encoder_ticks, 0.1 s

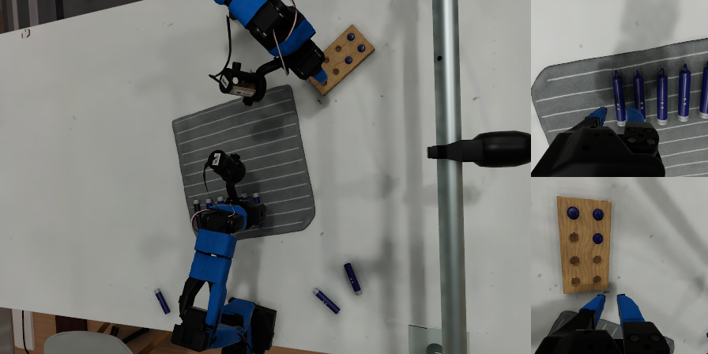R joints -39 -16 31 56 5, -146 -146 81, -23 25 -94, -66 67 34, 14. L joints -3 21 0 68 101, -12 83 32, 0 -1 -100, 100 6 0, 23. Camera -263 -25 665, 34 7 -94, -94 -1 -34
1605,1862,2396,2684,2105,14,2015,2286,2053,2824,3202,23

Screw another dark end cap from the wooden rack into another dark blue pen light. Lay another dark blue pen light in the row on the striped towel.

1582,1874,2387,2697,2133,14,2013,2247,2024,2882,3138,24
